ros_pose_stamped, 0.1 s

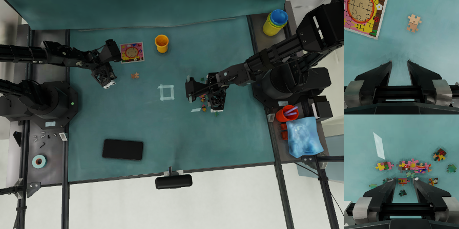R -31 -192 12, 0 1 -100, 100 -2 0, 33. L 109 218 40, 11 -29 -95, -94 -35 0, 30. Camera -271 -8 861, 21 -1 -98, -10 -100 -1
right_pose: {position: {x: -0.0313, y: -0.1919, z: 0.0123}, orientation: {x: -0.714, y: -0.700, z: -0.003, w: 0.002}}
right_gripper: {position: 0.0330}
left_pose: {position: {x: 0.1088, y: 0.2175, z: 0.0395}, orientation: {x: 0.811, y: -0.564, z: 0.128, w: 0.090}}
left_gripper: {position: 0.0297}

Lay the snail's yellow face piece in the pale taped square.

right_pose: {position: {x: -0.0314, y: -0.1939, z: 0.0113}, orientation: {x: -0.712, y: -0.702, z: -0.002, w: -0.003}}
right_gripper: {position: 0.0188}
left_gripper: {position: 0.0310}
